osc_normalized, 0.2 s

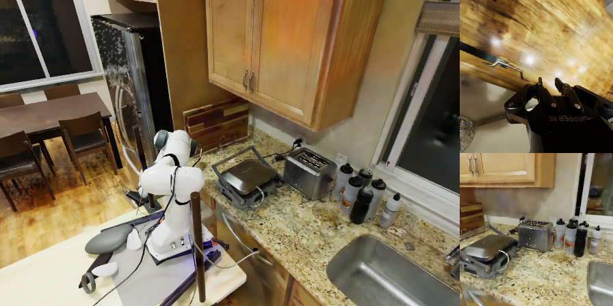R -24 563 -222, -26 10 -96, -39 90 20, 36. Camera -319 -803 1060, 51 67 -55, 80 -60 0

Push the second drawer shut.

[0.150, 0.002, -0.001, -0.003, -0.037, 0.111, 0.14]
